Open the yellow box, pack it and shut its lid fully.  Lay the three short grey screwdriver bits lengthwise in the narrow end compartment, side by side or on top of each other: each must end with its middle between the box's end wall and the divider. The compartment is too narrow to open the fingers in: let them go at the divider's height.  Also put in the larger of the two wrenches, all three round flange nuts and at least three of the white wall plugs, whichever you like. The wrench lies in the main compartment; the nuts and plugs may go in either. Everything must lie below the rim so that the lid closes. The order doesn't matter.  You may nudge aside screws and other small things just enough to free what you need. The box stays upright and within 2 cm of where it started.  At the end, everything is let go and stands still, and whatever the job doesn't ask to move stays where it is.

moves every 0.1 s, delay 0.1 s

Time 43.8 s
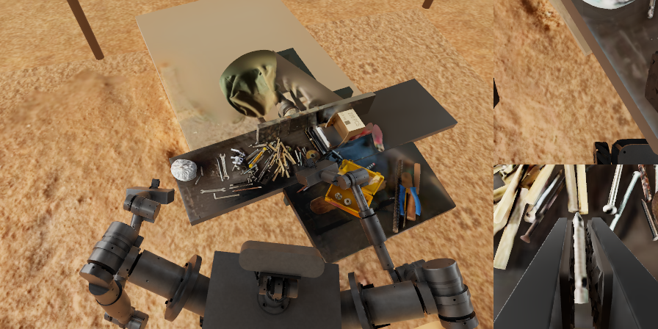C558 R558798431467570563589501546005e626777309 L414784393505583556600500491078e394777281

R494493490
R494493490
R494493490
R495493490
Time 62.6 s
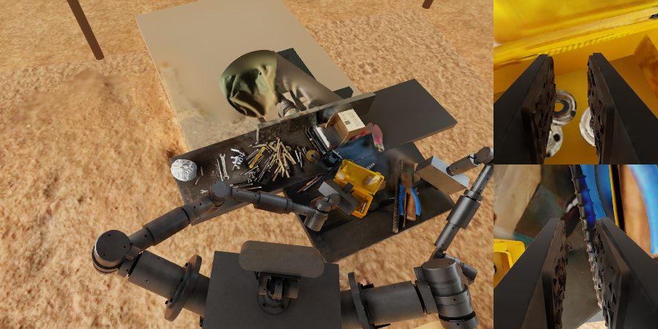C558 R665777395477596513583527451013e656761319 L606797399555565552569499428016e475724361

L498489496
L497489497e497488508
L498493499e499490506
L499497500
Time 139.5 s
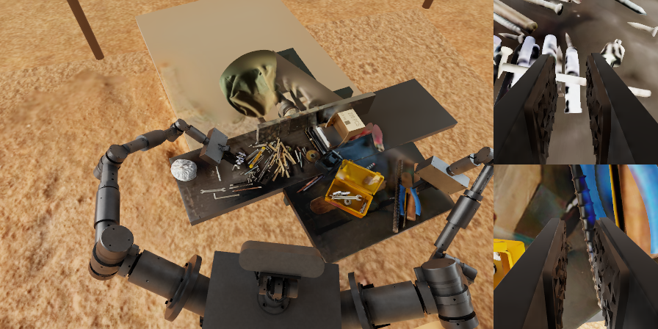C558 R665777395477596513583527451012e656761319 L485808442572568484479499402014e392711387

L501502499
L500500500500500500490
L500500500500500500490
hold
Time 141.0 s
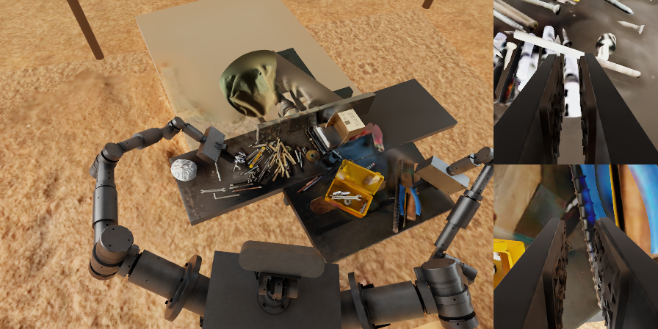C558 R665777395477596513583527451012e656761319 L481805443572568484479499402007e389708387

L500486501
L500486500
L500492500
L500497501
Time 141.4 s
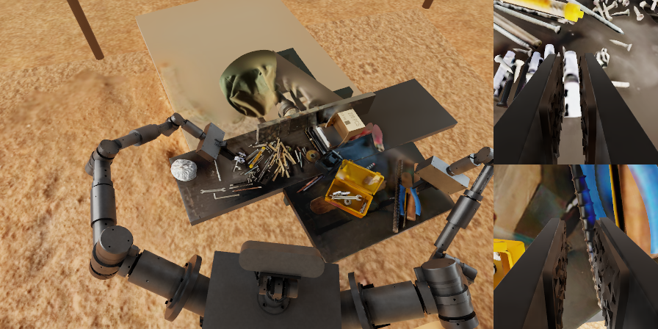C558 R665777395477596513583527451012e656761319 L481799442572568483478499402007e387705387

hold
hold
L510500500e505500502
L538499500500499499500e521501506
L572496498499497497500e540502510
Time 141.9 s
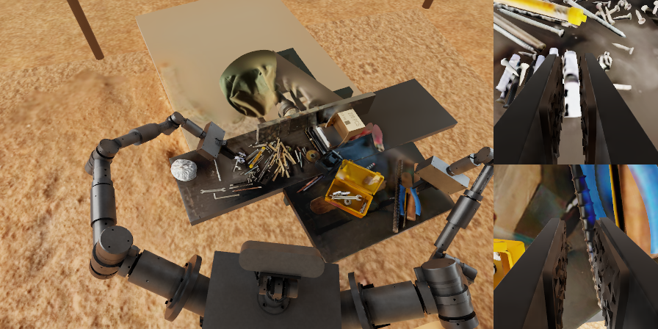C558 R665777395477596513583527451012e656761319 L484798444572568485480500402007e390704388

L605494491499496496500e561502512
L623492483499496496500e575499509
L636490470498496497500e588497502
L634490459499495498500e591494493
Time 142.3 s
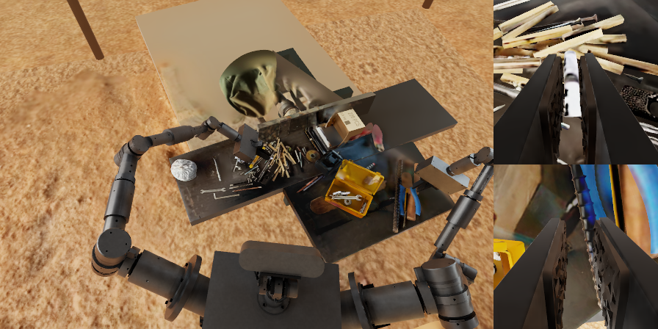C558 R665777395477596513583527451012e656761319 L529796439576564488487498401007e415704391

L630492447500496499500e592491483
L615494442500496500500e587491475
L597497441501496501500e576492469
L575500447502496502500e561493469
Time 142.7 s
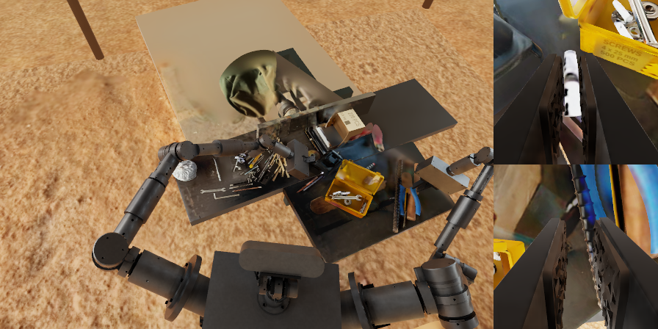C558 R665777395477596513583527451012e656761319 L580794417577563493494496400007e451702384

L553501458502497501500e544495473
L530501474e526497483
L511500489e510499493
L502500499
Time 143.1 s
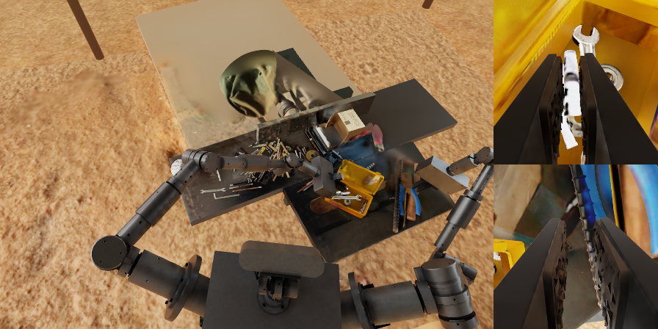C558 R665777395477596513583527451012e656761319 L599795401577564496498497400007e468700374

hold
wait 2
L504502497
L508506493
L509507492
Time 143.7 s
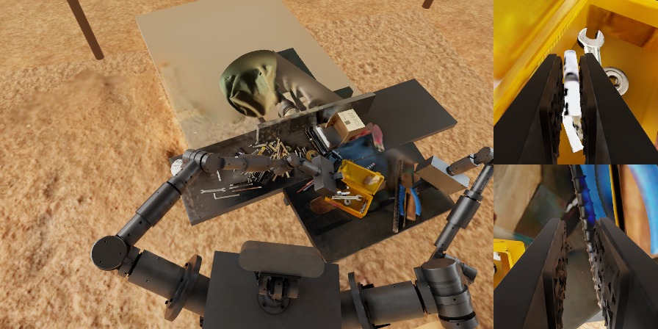C558 R665777395477596513583527451012e656761319 L600794403577564498498499400007e469700374

L509508491
L509509489
L509507491
L509507491
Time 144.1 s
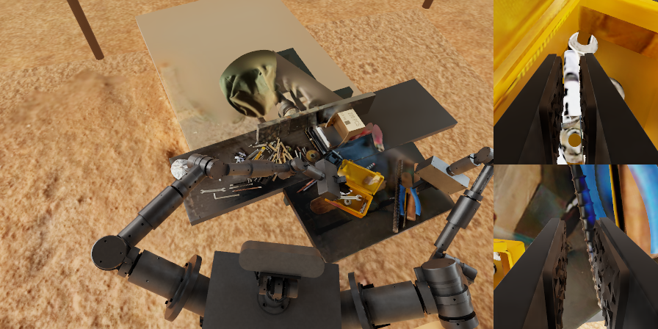C558 R665777395477596513583527451012e656761319 L604798399577564498498499400007e472704370

L509508491
L509508491
L509508491
L505505494
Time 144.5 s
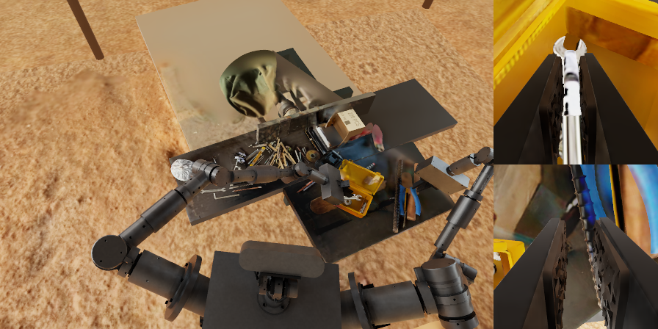C558 R665777395477596513583527451012e656761319 L608801396577564498499499400007e476708367

L505505494
L508506493
L505504496
L501502497
